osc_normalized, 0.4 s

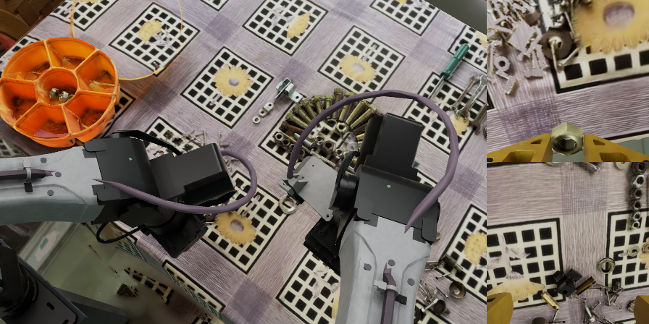R 367 -106 119, 18 6 -98, 98 -6 18, 69. L 230 85 64, 10 -7 -99, -15 -99 6, 17. Camera 154 -91 749, 29 23 -93, 61 -79 0

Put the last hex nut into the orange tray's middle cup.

[0.000, 0.000, 0.000, 0.000, 0.000, 0.000, -0.49, 0.177, 0.242, 0.104, 0.023, -0.006, 0.215, 0.77]
